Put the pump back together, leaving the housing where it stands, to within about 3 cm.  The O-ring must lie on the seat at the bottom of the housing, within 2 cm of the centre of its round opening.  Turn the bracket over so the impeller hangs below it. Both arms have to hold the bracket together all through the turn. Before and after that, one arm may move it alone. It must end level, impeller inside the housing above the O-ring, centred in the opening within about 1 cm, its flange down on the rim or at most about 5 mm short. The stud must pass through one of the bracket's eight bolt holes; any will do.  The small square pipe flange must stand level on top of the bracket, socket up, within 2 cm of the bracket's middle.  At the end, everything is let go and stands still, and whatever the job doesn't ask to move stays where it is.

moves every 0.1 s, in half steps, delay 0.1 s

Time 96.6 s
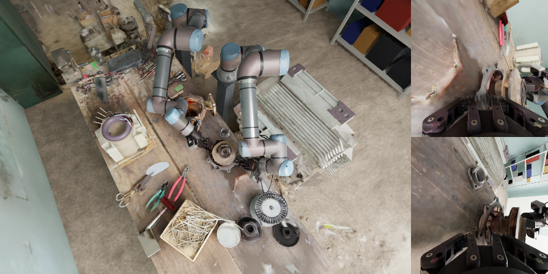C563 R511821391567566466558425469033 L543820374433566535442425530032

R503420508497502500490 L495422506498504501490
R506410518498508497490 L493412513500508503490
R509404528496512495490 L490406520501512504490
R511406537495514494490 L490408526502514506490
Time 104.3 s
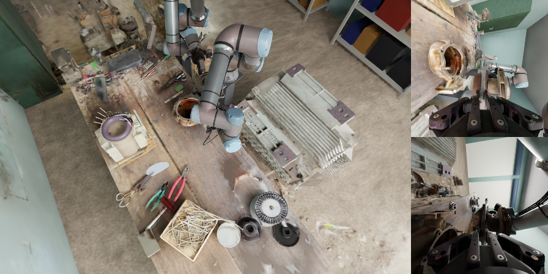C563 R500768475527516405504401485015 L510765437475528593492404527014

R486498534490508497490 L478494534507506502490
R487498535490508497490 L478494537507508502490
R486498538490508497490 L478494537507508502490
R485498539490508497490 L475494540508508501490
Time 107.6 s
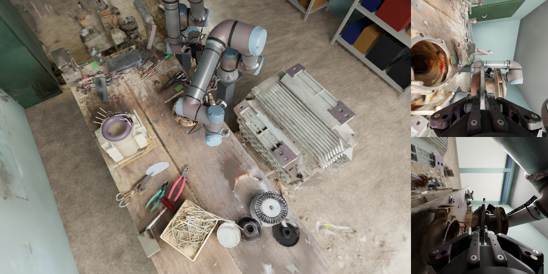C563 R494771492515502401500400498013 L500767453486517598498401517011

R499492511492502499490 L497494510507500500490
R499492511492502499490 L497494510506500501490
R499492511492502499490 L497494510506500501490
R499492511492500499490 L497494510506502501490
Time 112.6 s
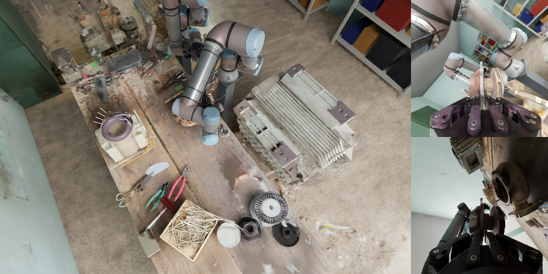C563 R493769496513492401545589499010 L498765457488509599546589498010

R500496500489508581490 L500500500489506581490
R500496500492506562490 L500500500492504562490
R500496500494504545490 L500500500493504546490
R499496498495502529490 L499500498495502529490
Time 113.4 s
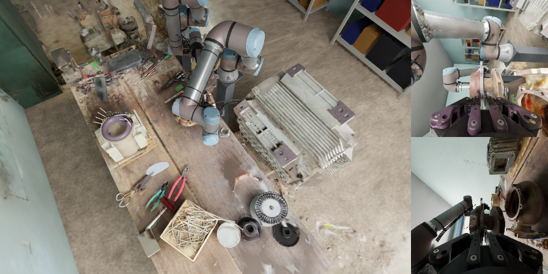C563 R493769496512493401501600493010 L498765457488509599502600492010

hold
hold
hold
hold
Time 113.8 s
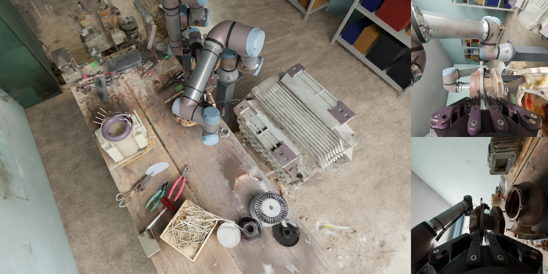C563 R493769496513492401500600492010 L498765457487509599501600491010

hold
R500498497502500499490 L498502497
R498498494 L496502495498500497490
R494500489507502500490 L493504490496502498490
R492502486510504500490 L487506487493504498490
R490506480513504500490 L483510481490504497490
R484508477516506501490 L477512477490506497490
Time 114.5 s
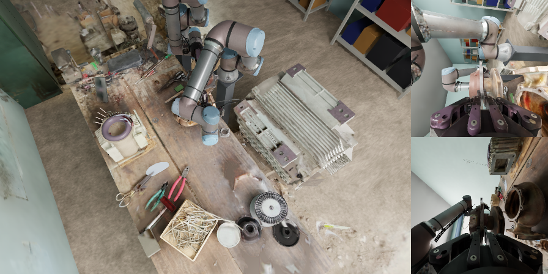C563 R492769495512494401500600494010 L497765456488511599501599489010

R485508474518506501490 L476516473488506497490
R482508471520508500490 L474516470488508497490
R481510469521508501490 L473516468488508497490
R481510469523508500490 L472516466488508497490
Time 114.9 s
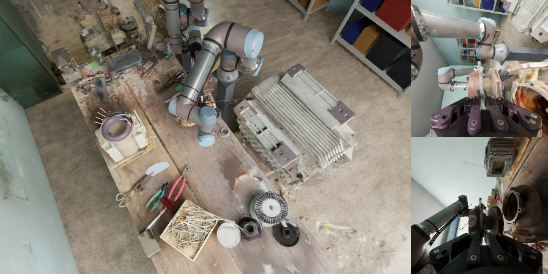C563 R491770492510501400499600501010 L494767453490516598501599484011

R481512469523508500490 L472516466488508497490
R481512469523508500490 L472516466485508497490
R481512469523508500490 L472518466485508497490
R481514469523508500490 L472518466485508497490
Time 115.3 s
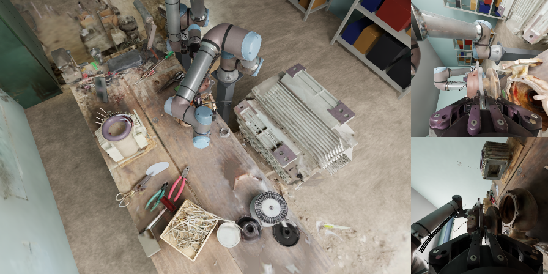C563 R488771489506510401499599510012 L491768449493522597501598478012

R481514469523508500490 L469520466486506498490
R481516469523508500490 L469520466486506498490
R481516469523508500490 L469522466486506498490
R482518471523506500490 L472524466486508498490
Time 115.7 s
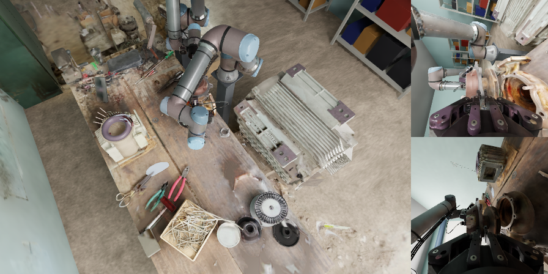C563 R486772485503519402499598519013 L488770445496528596501596472013

R486514478517506499490 L478520474489506499490
R486514478517504499490 L479520476490506497490
R487514480516506501490 L479520476490504497490
R487514480514506499490 L480518477490504497490
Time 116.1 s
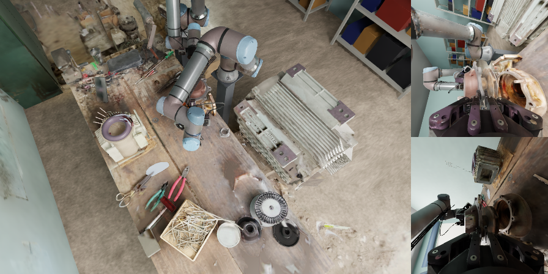C563 R484774482501527404499596527014 L485772441499533594500594467014

R488514481514506499490 L480518477492504499490
R489514483514504499490 L483518478492504499490
R491514485513504497490 L484518479492504499490
R491514485512504499490 L485518481493504498490
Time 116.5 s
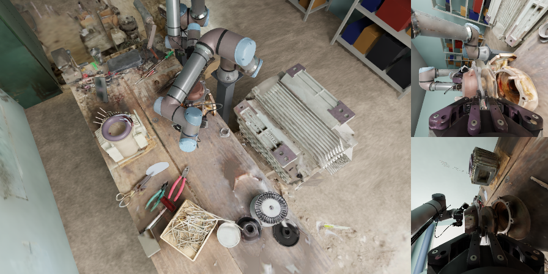C563 R483775480499532405500595532015 L482774439501536593499593464014

R491510489509504498490 L489514486494502499490
R493510490509504498490 L490514487
R493508490507504500490 L490512487496502498490
R493510490507504500490 L490512487
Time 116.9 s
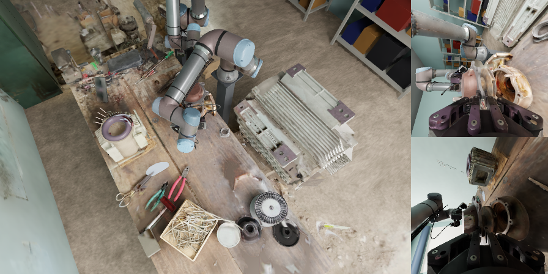C563 R482776478498536407500593536015 L481775437502539592499592461014

R494510492507502500490 L490512490496502498490
R494510492507502500490 L491512489496502498490
R497508492507502500490 L493512490
R495506494506502498490 L493510490496502498490
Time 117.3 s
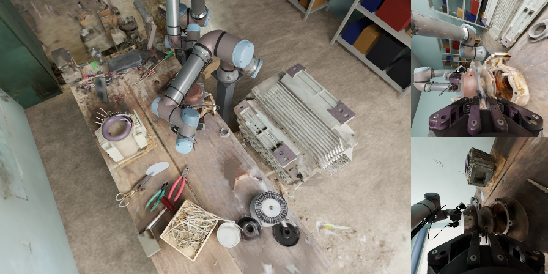C563 R481777477497539408501592539016 L480776436502540592499592460014

R495506494506502498490 L493510490
R496506495 L494510492
R496506495 L494510492497502500490
R496506495504502499490 L494508492
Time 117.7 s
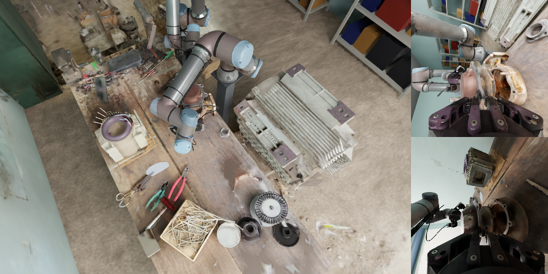C563 R480778476497540409501591540016 L479777435503541591498591459015

R496506495 L494508492
R498506494504502499490 L494508492497502500490
R496506495 L492508493
R496506495504502499490 L495508494
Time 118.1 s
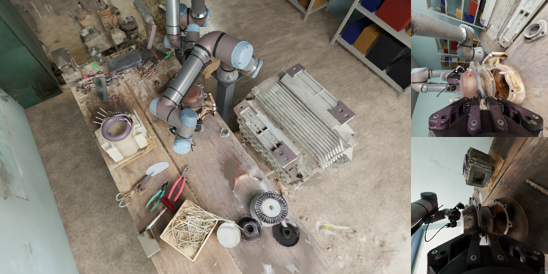C563 R480778476496541409501591541016 L479778434504542591498591458015

R496506495 L495508494496500498490
R496506495504502499490 L495508494
R496506495506502498490 L495510494
R496506495506502498490 L495508494496502498490
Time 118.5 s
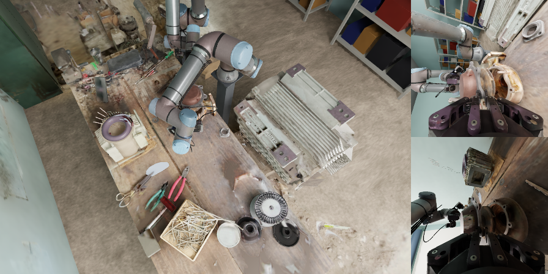C563 R480779475496543410501590543016 L478778434504543590498590457015

R498506497 L496508495
R499504498 L496506495
L498506497
L499504498
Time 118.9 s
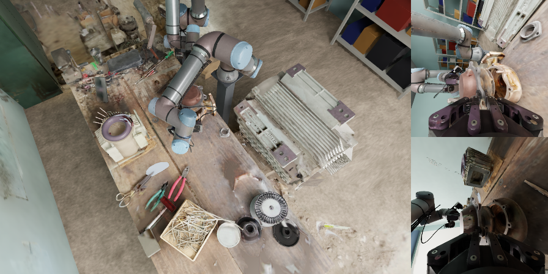C563 R480779475496544410502590544016 L478779433505544590498590456015

L499504498
L499504498
L499504498
L499504498
R497508500 L497510500
R497514500 L494514499
R494524499 L493526500
R493534500 L491536502
R494530502 L492532503
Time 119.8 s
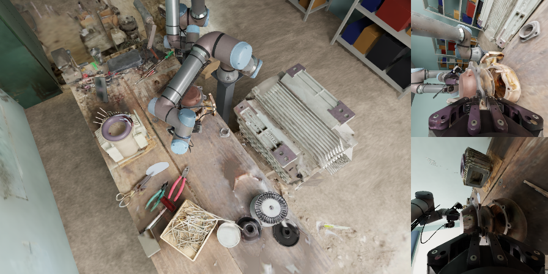C563 R479780475496544411502590544016 L477780433505545589497589455015

R494534502 L492534503
R496534501 L495534504
R496536501 L495536504
R497530500 L497530502
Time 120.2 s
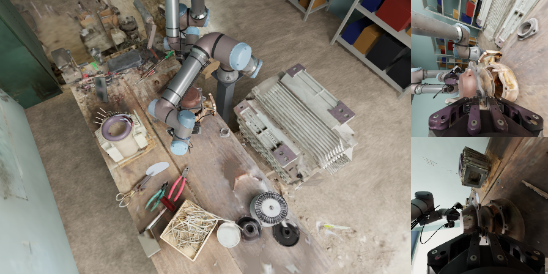C563 R478784475496544411502590544016 L477784433505545589497589455015

R497528500 L497530502
R500528500 L498528501
R500528500 L500528503
R500526500 L500528503
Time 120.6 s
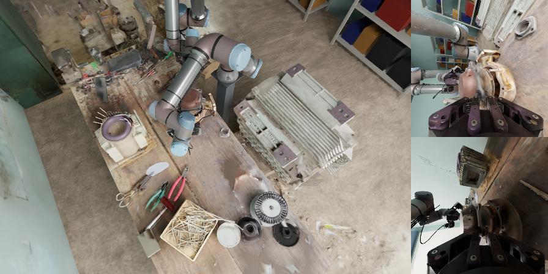C563 R478787475496545411502590544016 L476787433505545589497589455015

R500526500 L500526503
R500524500 L500524503
R500522500 L500522503
R500520500 L500520503
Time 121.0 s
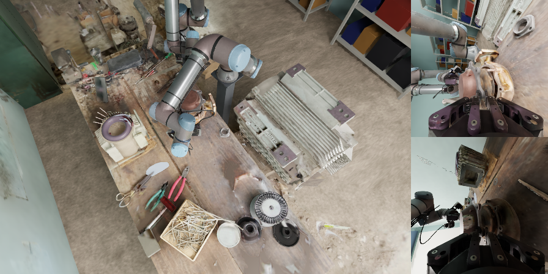C563 R478790475496545411502590544016 L476790433505545589497589455015

R500518500 L500518503
R500516500 L500518503
R500516500 L500516503
R500514500 L500516503
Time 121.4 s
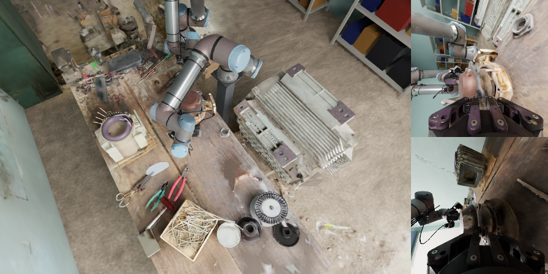C563 R478792475496545411502590544016 L476791433505545589497589455015

R500514500 L500514503
R500512500 L500514503
R500512500 L500512503
R500512500 L500512503
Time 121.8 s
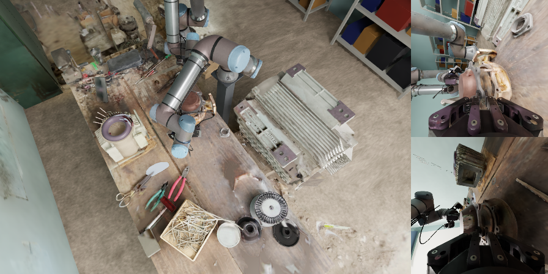C563 R478793475496545411502590544016 L476793433505545589497589455015

R500512500 L500512503
R500512500 L500512503
R500512500 L500512503
R500512500 L500512503
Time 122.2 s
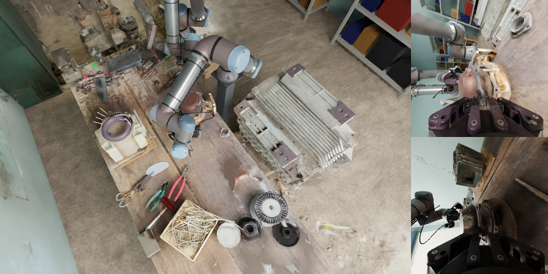C563 R478794475496544411502590544016 L476794433505545589497589455015

R500512500 L500512503
R500512500 L500512503
R500510500 L500510503
R500508500 L500508503
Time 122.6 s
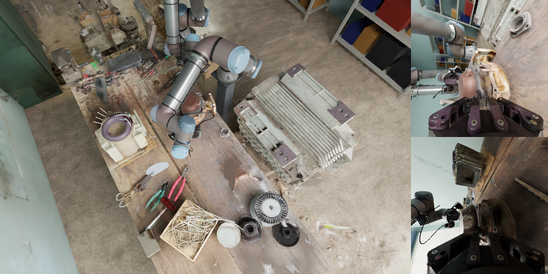C563 R478795475496544411502590544016 L476795433505545589497589455015

R500506500 L500506503
R500504500 L500506503
L500504503
L500504503
L500504503
L500504503
R502506499 L501508502
R502508496 L500510500
R502510496 L502512499
R502510496 L503512498
R502510496 L502510499
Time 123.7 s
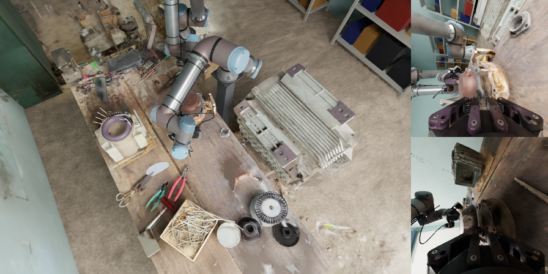C563 R478796475496545411502589545016 L476796433505545589497589455015

R502510496 L502510499
R500510497 L502510499
R502510499 L500510500
R502510499 L501510502
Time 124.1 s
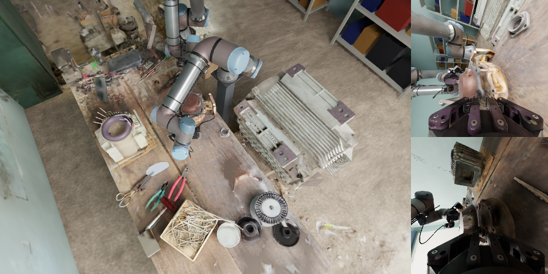C563 R478797475496545411502589545016 L476796433505545589497589455015

R502510499 L501510502
R502510499 L501512502
R502510499 L501512502
R502510499 L501512502
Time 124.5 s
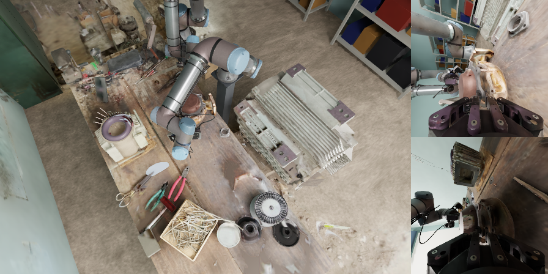C563 R478797475496545411502590545016 L476797432505545589497589455015

R502510499 L501512502
R502510499 L501512502
R502512499 L501512502
R502510499 L501510502
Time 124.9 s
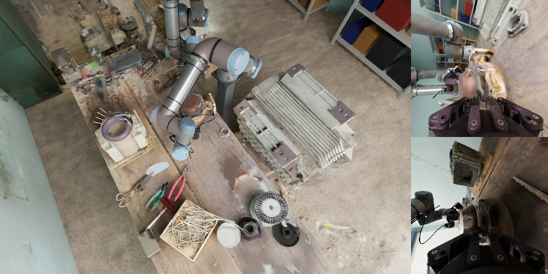C563 R478798474496545411502589545016 L476798432505545589497589455015

R500508500 L501508502
R500506500 L501506502
R500504500 L501506502
R500504500 L501506502
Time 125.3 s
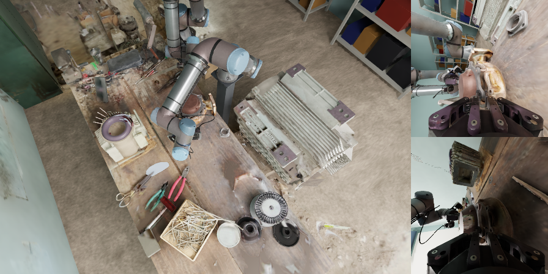C563 R478799474496545411502590545016 L476799432505545589497589455015

R500504500 L501504502
L500504503
L500504503
hold
R500506500 L500506500
R500508500 L500508500
R500508500500502500514 L500508500502498499514
R500506500500502500505 L500506500502498499505
R500506500500502500505 L500504500502498499505
R500504500500502500505 L500504500502500499505
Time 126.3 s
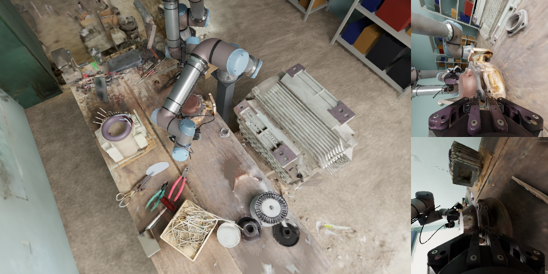C563 R478800475496544411502590544019 L476800432505545589498590456015

R502504499 L500502500500500500505
L501500502502500499495
R499506506 L500504497
R499506506
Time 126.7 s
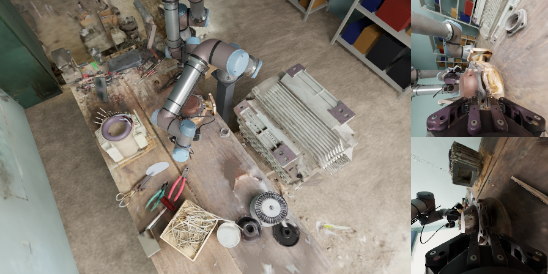C563 R478800475495544410502590544021 L476800432504544590498590456020

R501506504
R501506504
R500504503
hold
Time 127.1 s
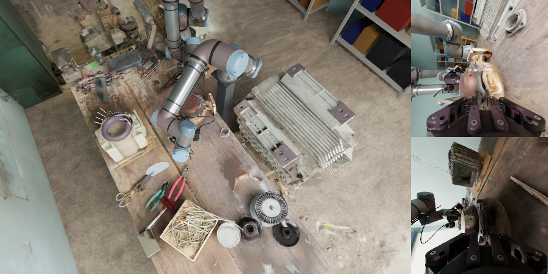C563 R478801475495544410502590544021 L476801432505544590498590456020

hold
R501502504 L500500500
R501502504 L499502498
R500502507 L499502496
R502502509 L499502496
R500500510 L499502496
R500502510 L499504496
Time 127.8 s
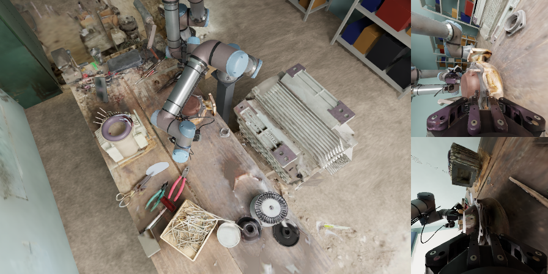C563 R478801476495544411502590544021 L476801431505544590498590456020

R500500500 L500500500
hold
R500502497
hold
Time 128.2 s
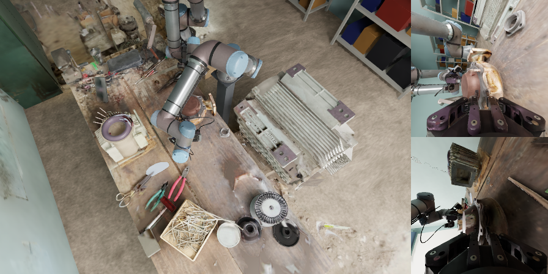C563 R478801476495544411502590544021 L476801431505544590498590456020

R500504497
R499506498
R500508500
R500506500
R500506500
R500504500
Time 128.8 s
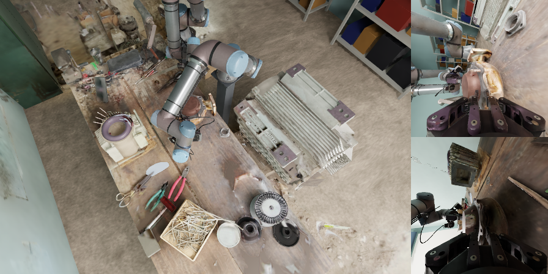C563 R478802476495544410502590544021 L477800431505544590498590456020

R500504500
R500504500
R500504500
R500504503 L499502496
R501504504 L499502496
R500504507 L498502491
R500504510 L500502490
R500502513 L500502487
